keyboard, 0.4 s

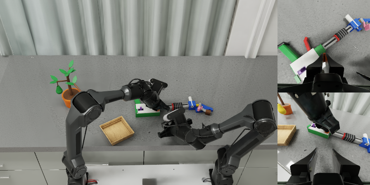R 130 1009 840, -40 51 76, 88 -3 48, 37. L 85 1008 940, 29 87 40, 84 -3 -54, 6. Camera 1065, 0 70 71, 100 0 0

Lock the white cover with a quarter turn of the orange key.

L> d2 r1 s1 q28 x6
